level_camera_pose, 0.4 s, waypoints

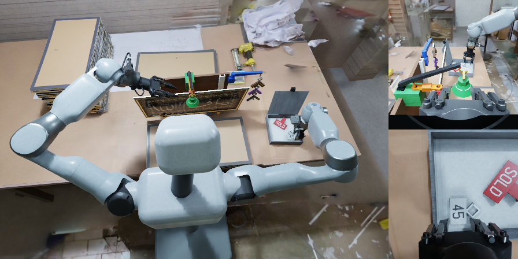R 586 1196 593, 13 99 7, 2 -8 100, 44. L -94 790 615, 86 50 8, 9 0 -100, 41. Camera 1215, -1 88 47, 100 1 0
R646799398513599507502492600044 L477697404586550508509500400041

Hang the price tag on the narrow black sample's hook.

R646800397513599506502494600000
